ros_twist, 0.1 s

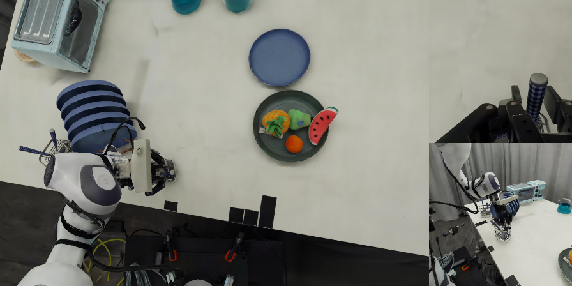R 433 61 128, -1 -50 -87, -100 -7 5, 30. Camera 421 -205 926, 13 15 -98, -2 -99 -15

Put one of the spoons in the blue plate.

twist: {linear: {x: 0.001, y: 0.004, z: 0.001}, angular: {x: 0.00, y: 0.00, z: 0.00}}
gripper: {position: 0.029}
